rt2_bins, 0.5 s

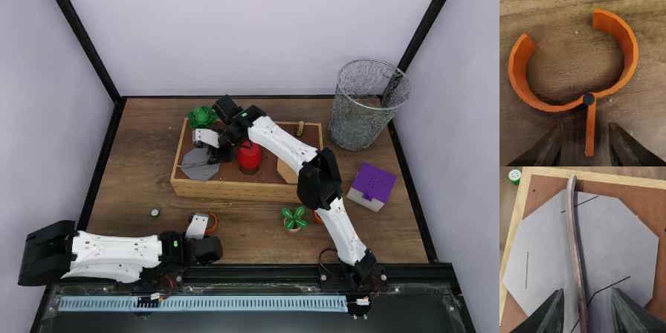R 350 130 144, -2 59 -81, 100 7 2, 32. L 119 160 22, 54 -10 -84, -18 -98 0, 31. Camera -177 4 938, 53 0 -85, -1 -100 0

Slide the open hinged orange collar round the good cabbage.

0 128 128 127 128 127 128 168 128 128 128 128 128 128 255
